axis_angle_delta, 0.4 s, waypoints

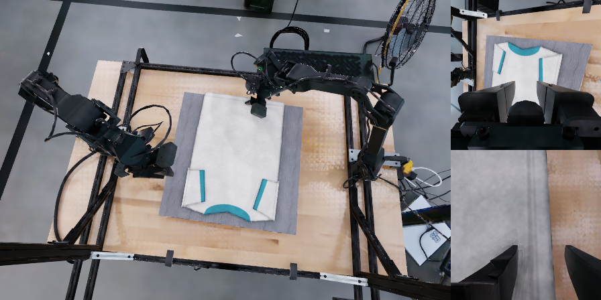R 214 -29 105, 10 55 -83, 100 -7 7, 36. L -145 180 308, -19 -56 -80, -11 83 -55, 27. Camera -305 20 1022, 32 2 -95, 9 -100 1

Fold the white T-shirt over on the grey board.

right position: 0.1 0.0 -0.5; rotation: 0.77 -0.10 -0.64 0.1; gripper: 0.0
left position: 0.0 0.0 0.0; gripper: 2.8
